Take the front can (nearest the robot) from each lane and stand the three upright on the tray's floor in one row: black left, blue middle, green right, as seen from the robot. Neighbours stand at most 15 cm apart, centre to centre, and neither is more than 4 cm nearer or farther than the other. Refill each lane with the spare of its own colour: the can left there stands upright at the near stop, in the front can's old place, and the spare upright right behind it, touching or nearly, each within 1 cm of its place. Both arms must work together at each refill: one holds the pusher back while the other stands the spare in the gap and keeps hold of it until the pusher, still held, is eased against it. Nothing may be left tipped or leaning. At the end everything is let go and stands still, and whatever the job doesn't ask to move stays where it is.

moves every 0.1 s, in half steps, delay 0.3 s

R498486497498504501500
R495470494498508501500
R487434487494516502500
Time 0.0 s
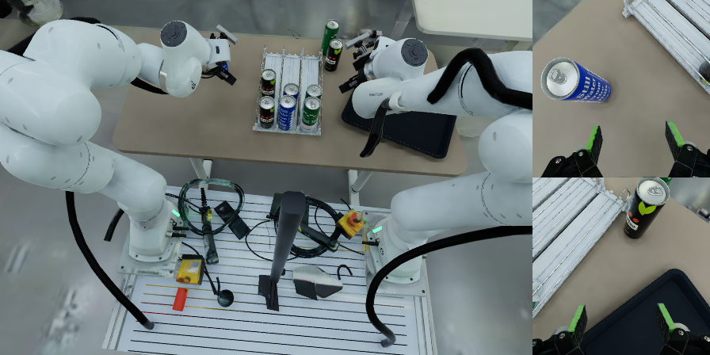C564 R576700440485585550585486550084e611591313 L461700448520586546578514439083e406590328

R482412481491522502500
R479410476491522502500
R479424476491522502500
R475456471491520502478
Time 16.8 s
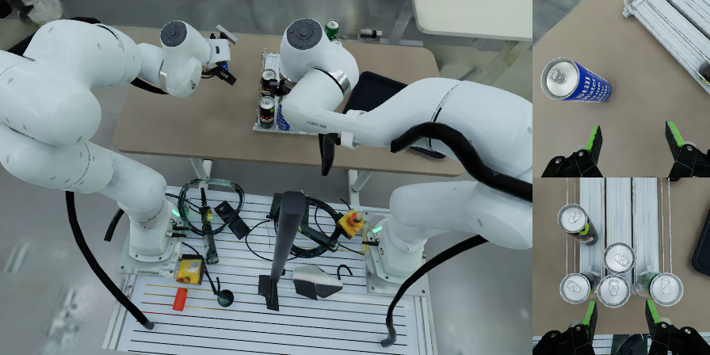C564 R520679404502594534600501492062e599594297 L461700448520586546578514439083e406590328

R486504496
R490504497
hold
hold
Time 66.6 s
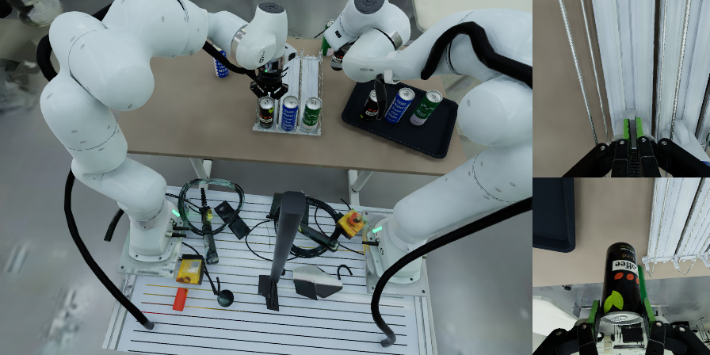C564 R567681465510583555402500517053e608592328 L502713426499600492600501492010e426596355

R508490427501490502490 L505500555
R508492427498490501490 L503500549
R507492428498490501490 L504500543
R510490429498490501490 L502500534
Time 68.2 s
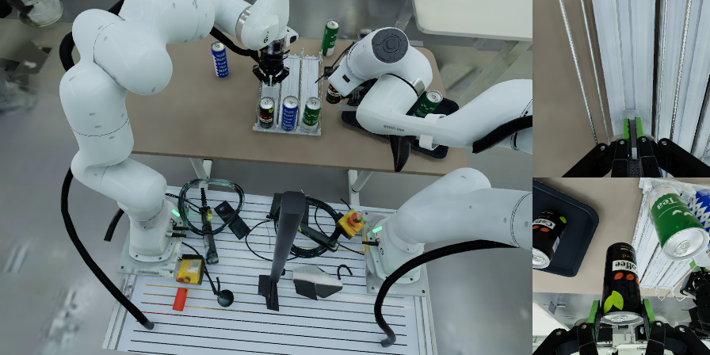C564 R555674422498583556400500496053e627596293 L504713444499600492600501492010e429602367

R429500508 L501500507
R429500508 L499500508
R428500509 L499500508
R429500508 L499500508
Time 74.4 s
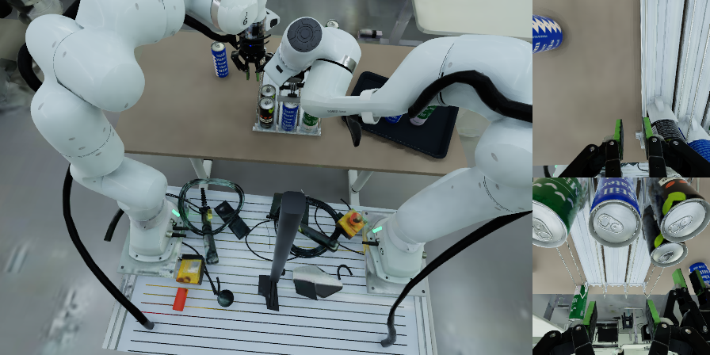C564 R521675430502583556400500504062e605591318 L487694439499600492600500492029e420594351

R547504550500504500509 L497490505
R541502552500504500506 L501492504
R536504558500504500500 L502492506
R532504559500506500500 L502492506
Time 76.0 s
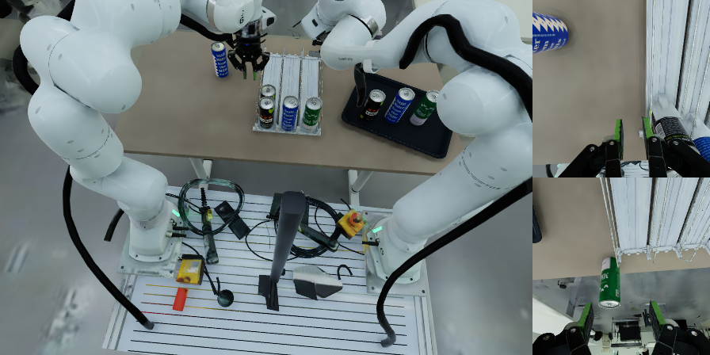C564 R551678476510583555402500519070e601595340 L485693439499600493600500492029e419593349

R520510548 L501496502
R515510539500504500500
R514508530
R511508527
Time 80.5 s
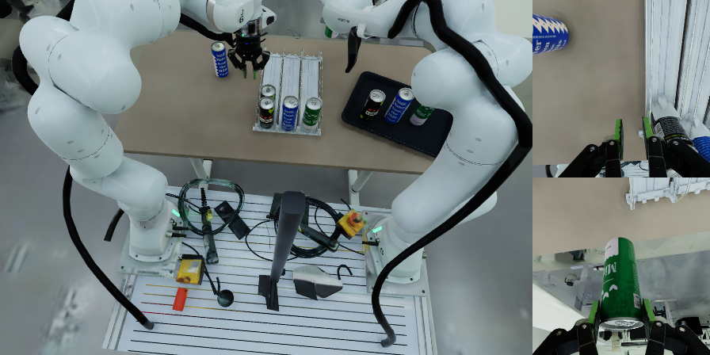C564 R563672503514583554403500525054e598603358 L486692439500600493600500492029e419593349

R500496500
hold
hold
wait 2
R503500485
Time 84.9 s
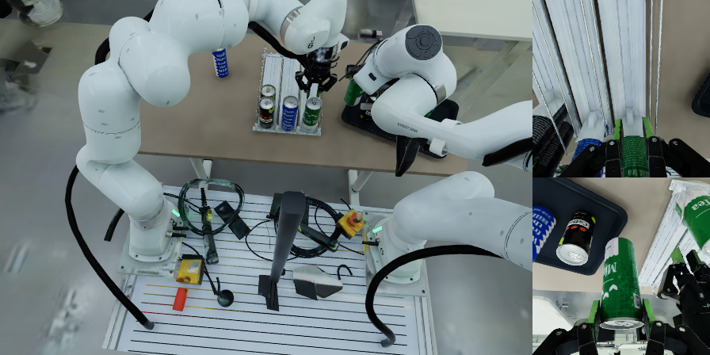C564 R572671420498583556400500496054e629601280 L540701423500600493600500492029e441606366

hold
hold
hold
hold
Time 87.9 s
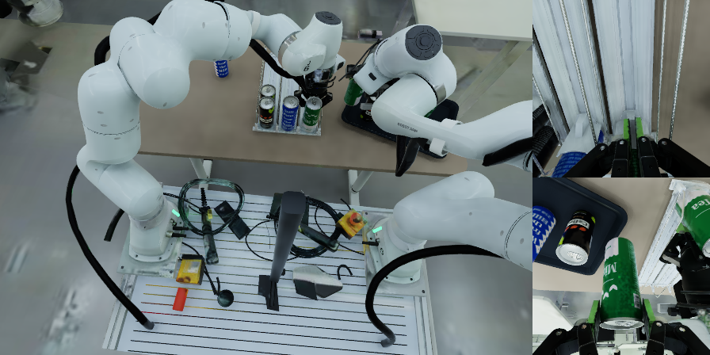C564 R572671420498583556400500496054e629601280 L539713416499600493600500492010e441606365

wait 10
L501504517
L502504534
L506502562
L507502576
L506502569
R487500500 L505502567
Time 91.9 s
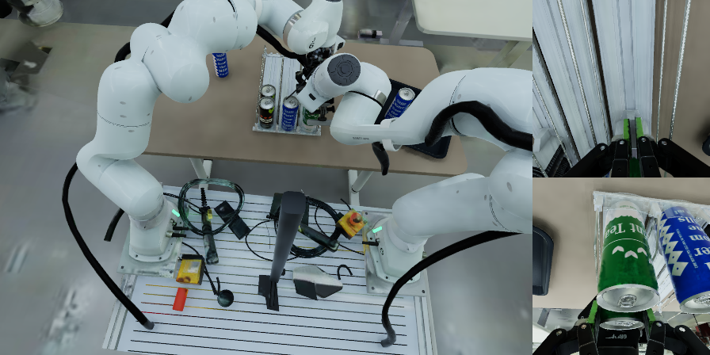C564 R539691421498583555400500496054e610592304 L540713436498600492600501492010e447615374

R502506499 L498502488
R502506499 L498502491
R502506499 L500502490
R502506499 L500502490
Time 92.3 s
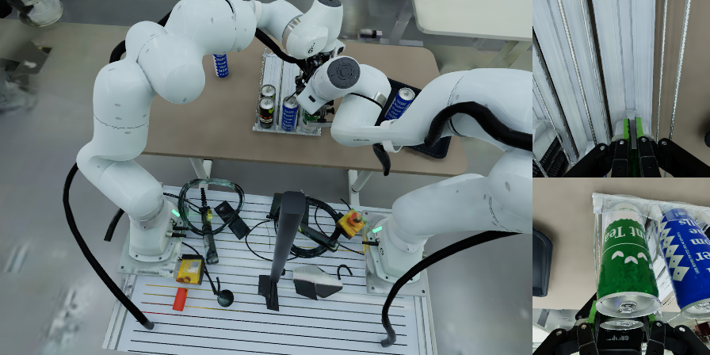C564 R539692421498583556400500496054e609592304 L540713432498600492600501492010e446613372

R502506499 L499502493
R502506499 L499502493
R503506500 L499502493
R503506500 L499502493
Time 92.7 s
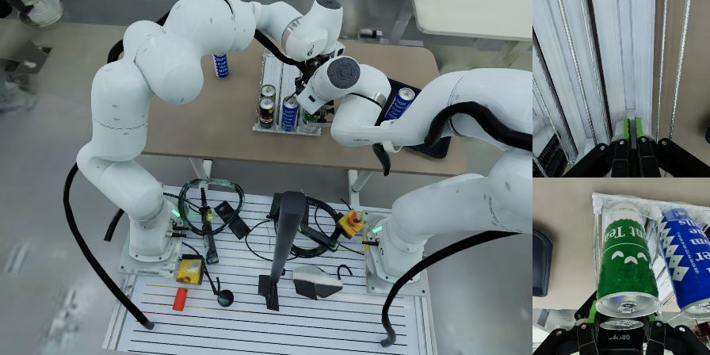C564 R539692421498583556400500496054e609592304 L540713430499600492600500492010e445612371

R503506500 L498502494
R503506500 L498502494
R503506500 L498502494
R503506500 L498502494
R503506500 L498502494
R503506500 L498502494
R503506500 L498502494
R503506500 L498502494
R503506500 L498502494
R503506500 L498502494
R503504500500500500514 L499498496500500500514
R503504500500500500509 L499496496500500500506
R503504500500500500509 L500494497500500500505
L504492499
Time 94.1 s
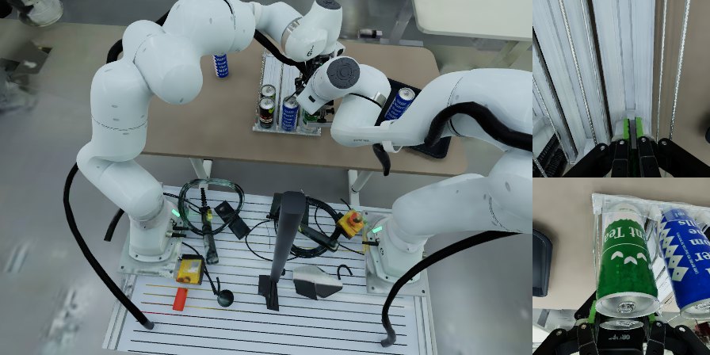C564 R539692421498583556400500496054e609592304 L540713430499600492600500492010e445612371

R501492492 L503478508
R500480487 L504462512
R500450474 L503440523
R500432464 L502426529
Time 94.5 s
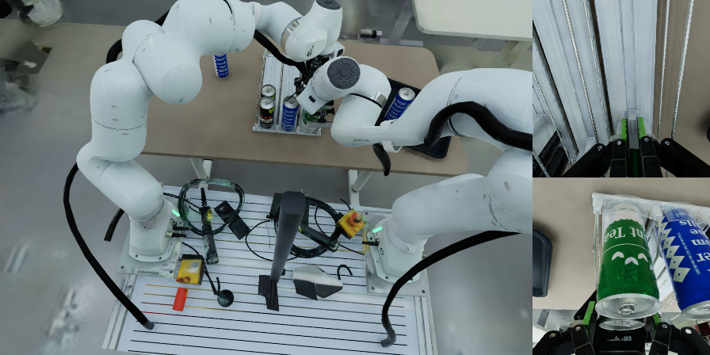C564 R539693421498583556400500496062e610592303 L539712429499600492600501492015e445611371

R501430466 L496438524
R502442473 L489458512
R503464488 L463474496502500499515
R501476492 L439472487502500499515
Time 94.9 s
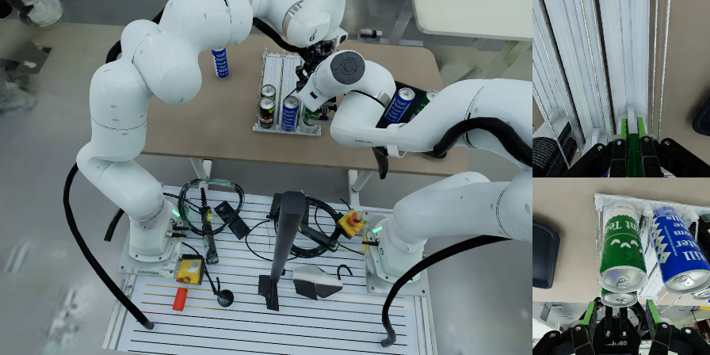C564 R539682417498582557400500496062e614593297 L540701434499600492600500492015e444611370

R499492493 L446476487502500499512
R501496494 L452480487
R502498496 L450484486
L432478482
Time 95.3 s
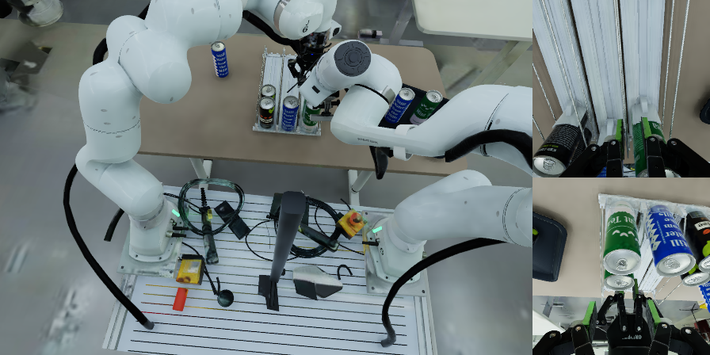C564 R539675414498583556400500496062e618595293 L532696433499600492600501492028e439606367

L431472481
L435478480
L438482483
L434478484
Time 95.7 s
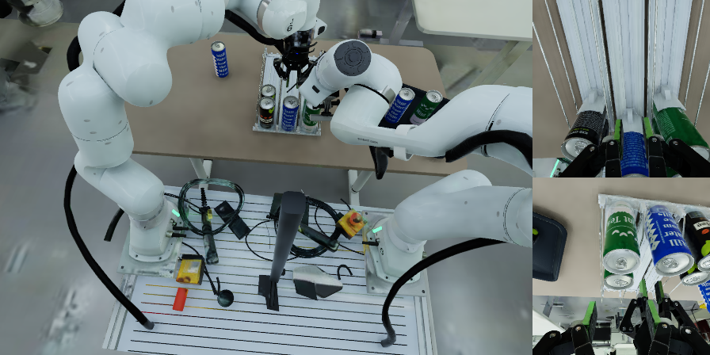C564 R539675414498583556400500496062e618595292 L520693429498600492600501492029e432600359

L433478479
L429482478
L426484477
L435476483
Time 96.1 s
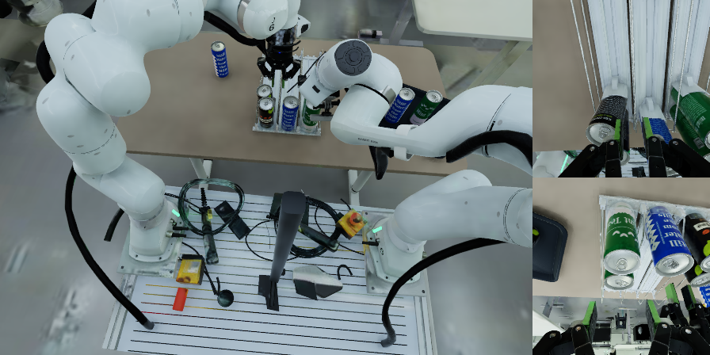C564 R539675414498583556400500496062e619595292 L508689426499600493600500492029e424594350

L437478481
R492502506500500500508 L434480481
R483502514500498500508 L434480481
R475502517500498500506 L434478481
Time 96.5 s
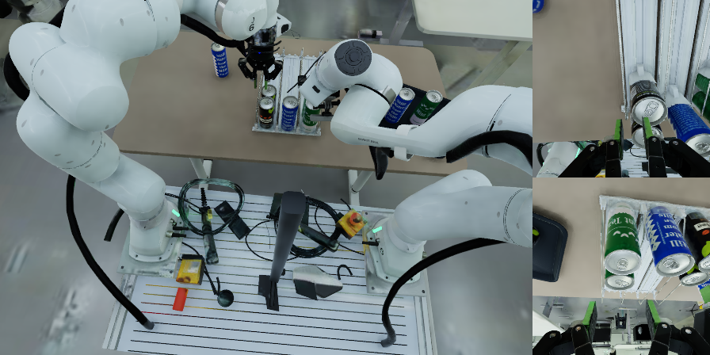C564 R539675414498583556400500496062e618595293 L493685421499600492600501492029e417591339

R460502530500496500500 L434476481
R449502538 L434478481
R441504544500496500500 L434480481
R441504544 L434478481
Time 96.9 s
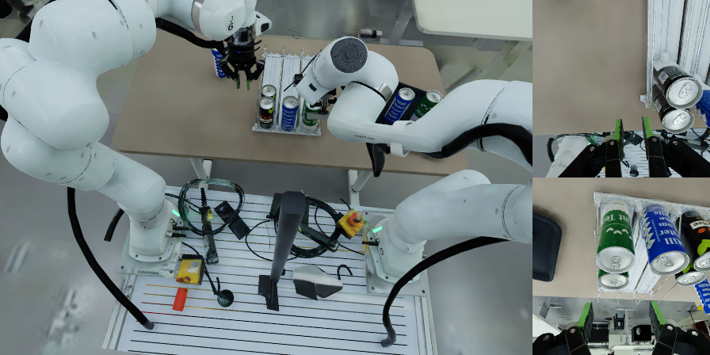C564 R535675416497583556400500495071e616594296 L480682418499600492600500492029e410591329

R441502542501496502500 L434478481
R441502542500496500500 L434478481
R441504544500496500500 L432480482
R439502546502496499500 L432480482
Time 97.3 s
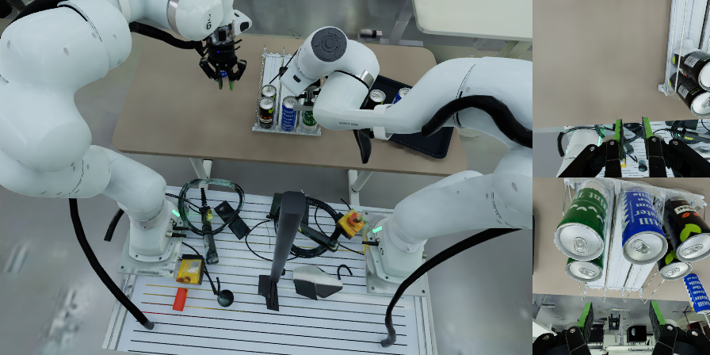C564 R524676423495583555400500492071e609592307 L467678414499600492600500492029e404592319

R441504542 L432480482
R442504543500496500500 L431478481
R440502543 L431478481
R441502542500496500500 L431478484
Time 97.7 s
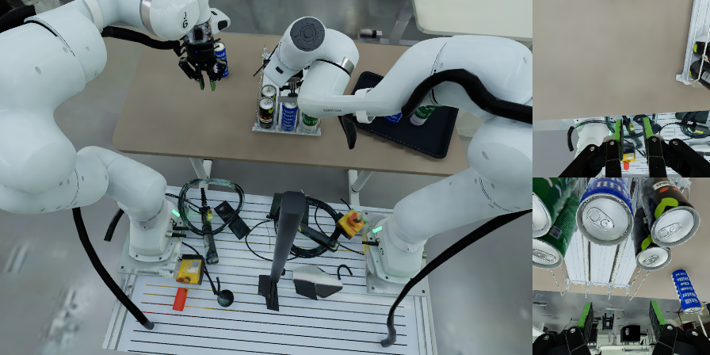C564 R512676431493583555401500488071e602592320 L453675410500600492600500492029e399594309

R441504542502496499500 L432480482
R440504543500496500500 L431480481
R440504543500496500500 L431480481
R440502543 L429478482
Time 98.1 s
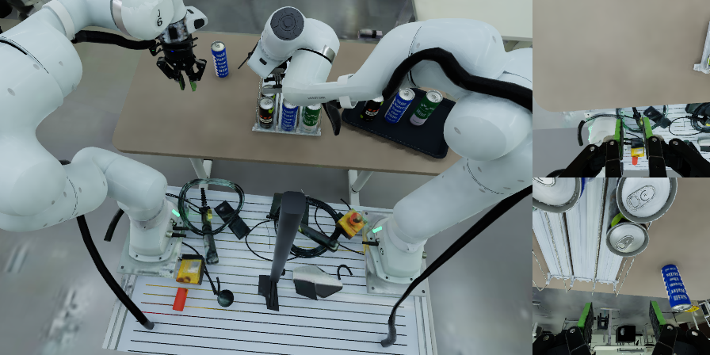C564 R502677438492583555401500486071e597594330 L441671406500600492600500492029e395597301

R441502542500496500500 L431480484
R441504542500496500500 L432480482
R441504544500494500500 L438482483
R438504544 L442482485
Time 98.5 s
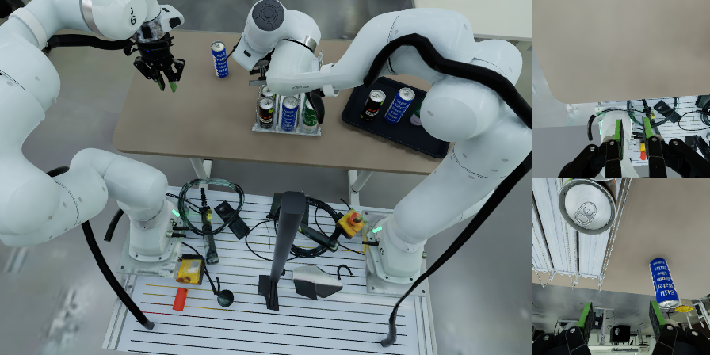C564 R489677447490583555402500482071e590599343 L426667402500600492600500492029e392602293

R441504542500496500500 L448484485
R441508542 L461488490
R442510543500496500500 L475490494
R446510541502496499500 L483492498
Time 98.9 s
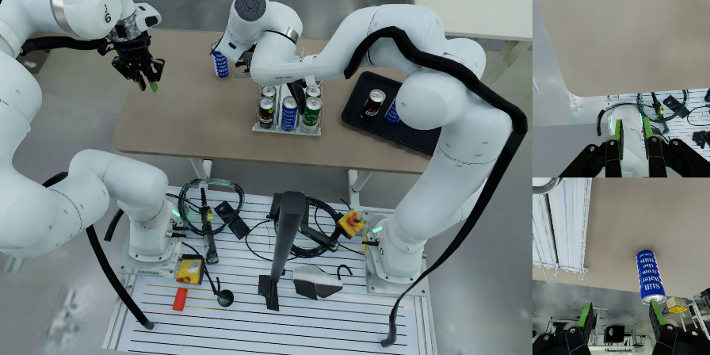C564 R477678455488583554402500478071e582606353 L414664398500600492600499492029e390605288

R466506527 L486494498
R475504523 L492494499
R475506520500498500500 L494496499
R472510522 L496496501
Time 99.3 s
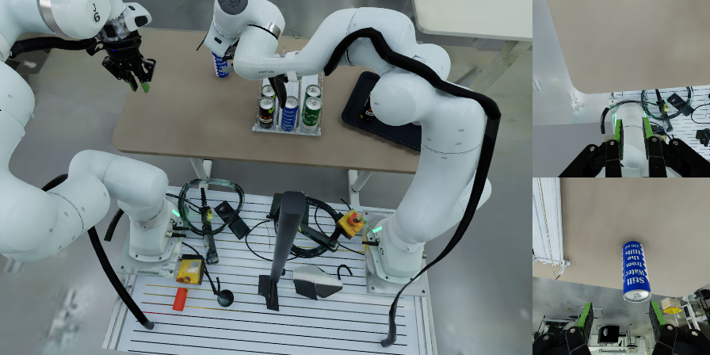C564 R466680462486583554403500475071e575615361 L410663397500600492600500492029e390606286

R478512520 L496496501
R484504515 L496496501
R486504511500498500500 L496496501
R492504509 L496496501
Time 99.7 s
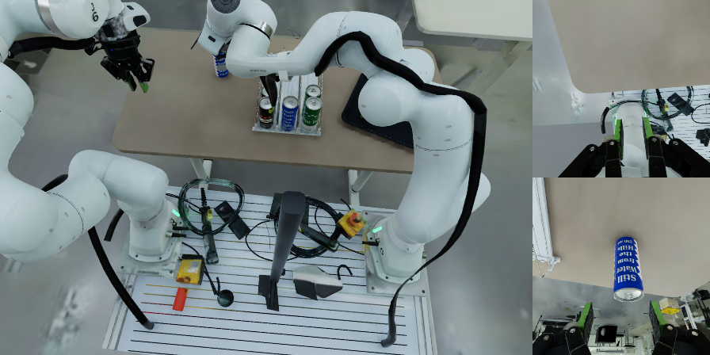C564 R462682465486583553403500474071e571620363 L410663397500600492600499492029e390607286

R493504511
R490504510
R486508511
R490506510
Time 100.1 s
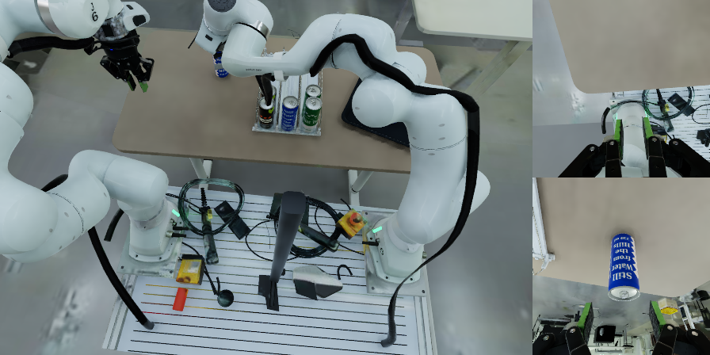C564 R459682467485583553404500473071e568624365 L409662397500600493600500492029e390607286

R496502508
R501500504
R500502503
R500502503
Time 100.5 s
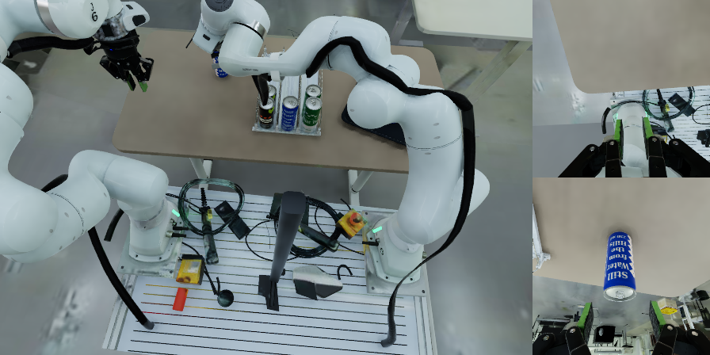C564 R457683468485583553404500473071e566626366 L409662397499600493600500492029e390607285

R501502504
R501502504
R501502504
hold
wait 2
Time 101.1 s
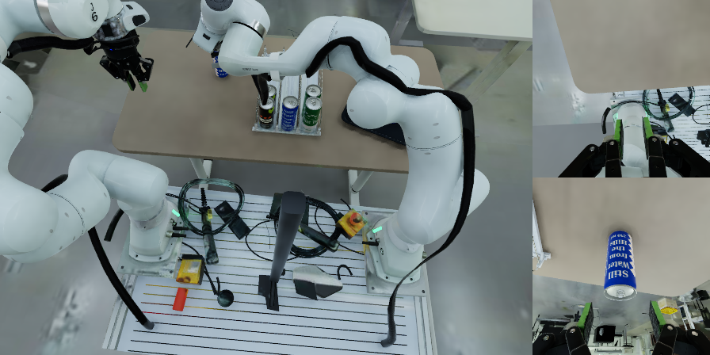C564 R457683468485583553404500473071e566626366 L409662397499600493600500492029e390607285

hold
R497510510
R496520521
R493534533
R493536539
R492536529
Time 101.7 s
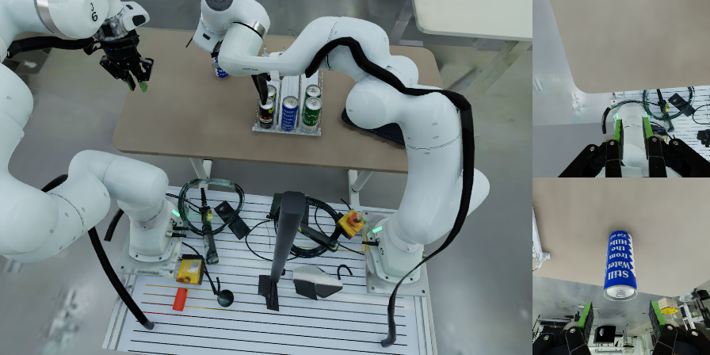C564 R457684469485583553404500473071e566628367 L409662397499600493600500492029e390607285

R494534518
R498528507
R498522504
R498510501
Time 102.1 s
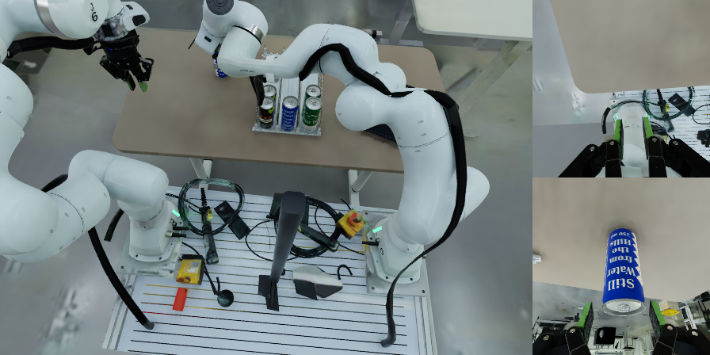C564 R456692476485584553404500473071e563636370 L409662397499600493600500492029e390607285

hold
R500498500503500500460
R501500502503500500460
R502502499500500500460
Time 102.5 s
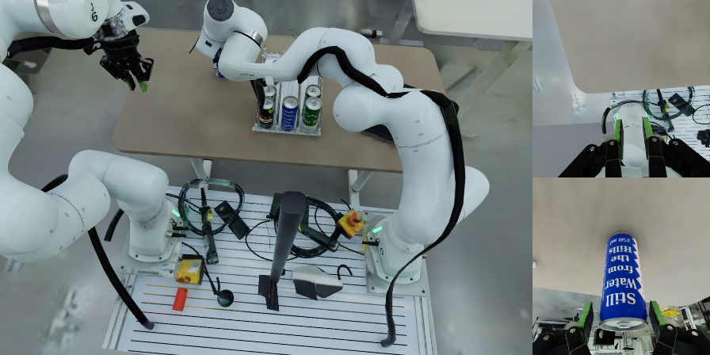C564 R456696476485583553404500473071e562638371 L409662397499600493600500492029e390607285

R502500499500500500460
R502500499500500500460
R502500499500500500460
R502488499500500500460
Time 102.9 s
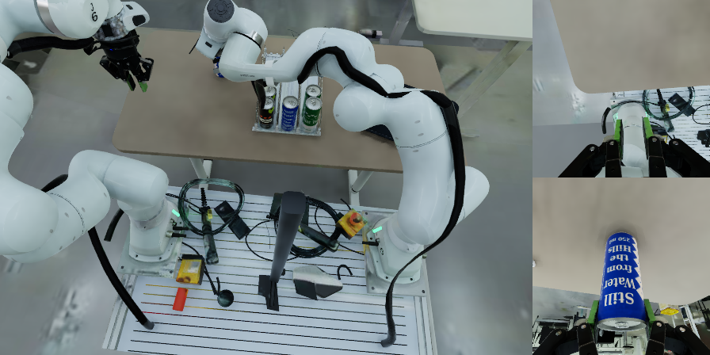C564 R456696476485583554404500473054e562637371 L409662397499600493600500492029e390607285

R502478499
R505452493
R507436489
R514438479
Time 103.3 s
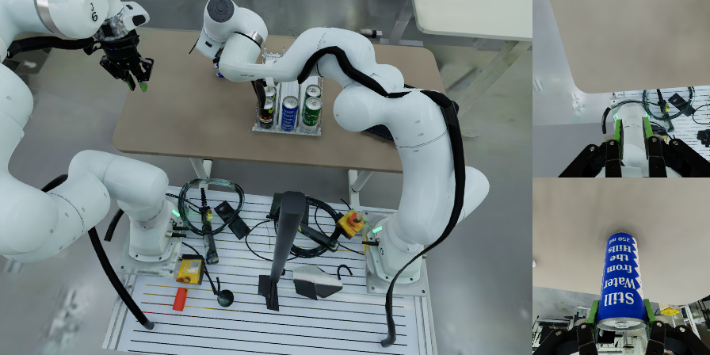C564 R456695477485583554404500473054e563637371 L409662397499600493600500492029e390607285

R520452474
R518472478
R512480486
R502494493
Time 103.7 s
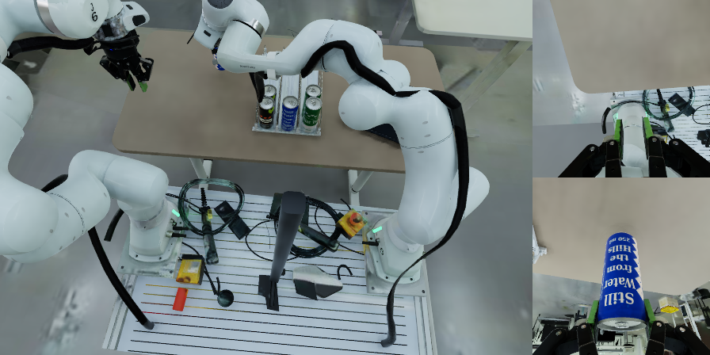C564 R457684474485583554404500473054e564632369 L409662397499600493600500492029e390607285

R499498496
hold
R500496500
R500496500
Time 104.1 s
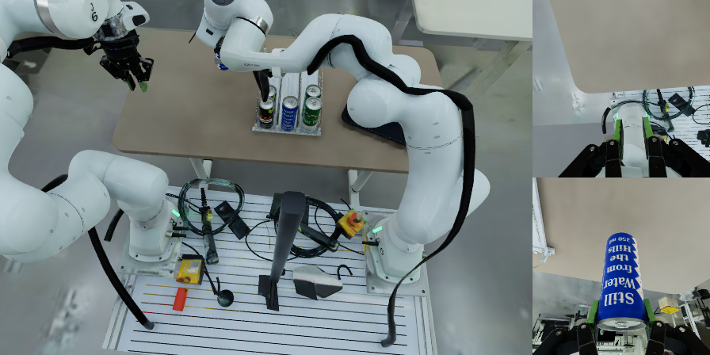C564 R459681471485583554404500473054e567627367 L409662397499600493600500492029e390607285

R500496500
R500496500
R500496500
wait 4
R505484493
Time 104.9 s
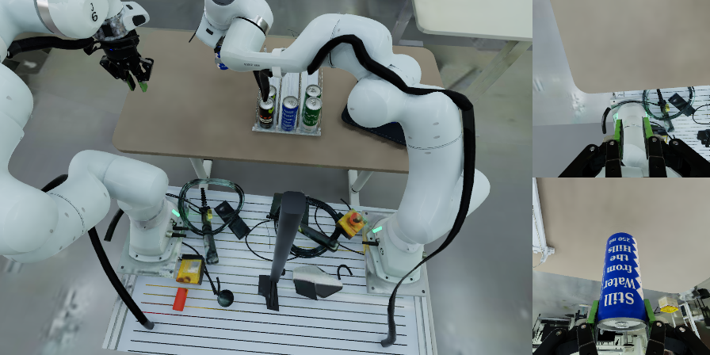C564 R459681471485583554404500473054e567626367 L409662397499600493600500492029e390607285

R508468488
R515446480500504500490
R519438475
R517440476499504498490
R520444471499504498490
R526448469499506498490
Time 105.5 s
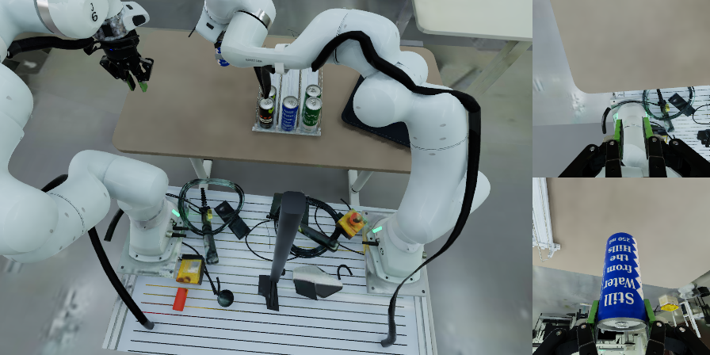C564 R461673469485583554403500474054e569622364 L409662397499600493600500492029e390607285

R527448463
R535460454500504500490
R539476449500506500490
R542486446
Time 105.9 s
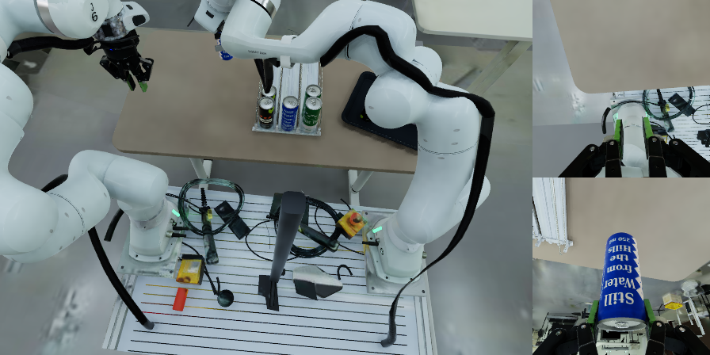C564 R465661463487583554403500477054e573615359 L409662397499600493600500492029e390607285

R539490443500504500490 L511502501500500500532
R542496444 L521504501500500500532
R544502442500504500490 L530506502500500500529
R544500442501506502490 L548508505500500500521
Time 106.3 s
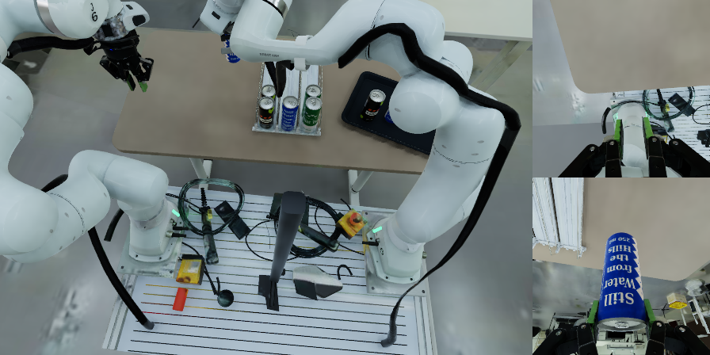C564 R473655452490583555402500481054e580605350 L409662397499600493600500492030e390607285

R544498442 L563510509500500500512
R544500442500504500490 L573512508
R544500442 L571512510
R542498444500504500490 L571510510
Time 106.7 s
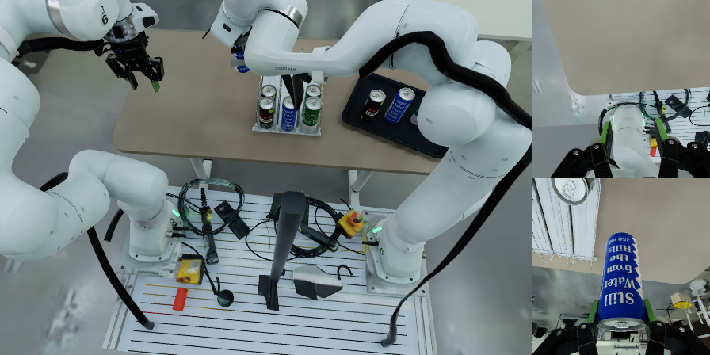C564 R482655441491583555401500484054e588598339 L416663398499600493600501492060e391606286

R542498444500504503490 L571510510
R544498442501506502490 L573510508
R544498442 L573510508
R542498444500504500490 L573508508
